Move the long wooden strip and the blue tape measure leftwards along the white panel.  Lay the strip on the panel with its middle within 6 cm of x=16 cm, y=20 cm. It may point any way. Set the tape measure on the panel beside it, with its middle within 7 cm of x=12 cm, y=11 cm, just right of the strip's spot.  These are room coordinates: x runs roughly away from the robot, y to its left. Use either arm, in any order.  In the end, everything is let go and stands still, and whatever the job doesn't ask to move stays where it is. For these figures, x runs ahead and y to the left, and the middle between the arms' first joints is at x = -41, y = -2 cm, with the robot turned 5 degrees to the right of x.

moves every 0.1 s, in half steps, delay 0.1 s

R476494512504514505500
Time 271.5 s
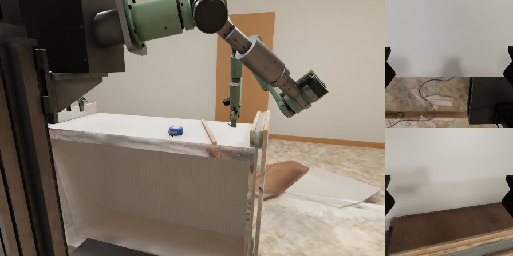C515 R545563512508596528529471591077e574530440 L333563579502600499595497470077e304540543

R454490521505528509500 L507500502
R435486534509536514500 L509500501
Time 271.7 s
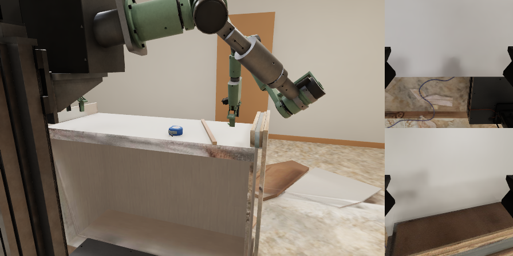C515 R542562514507595529537470588077e572531443 L333563579502600499596497470077e304540543

R422484540512542517500 L506500500
R414486540510544518500 L504500501
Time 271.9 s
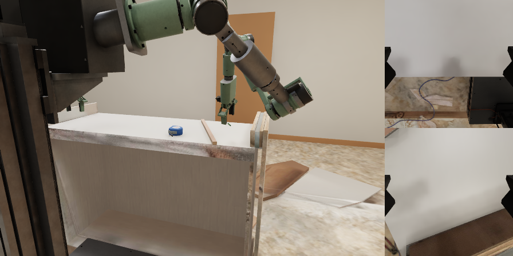C515 R535560518506594532553469579077e565535450 L333563579502600499596497470077e304540543

R410488542510544518500 L505500503
R411490544512546517500 L505498503
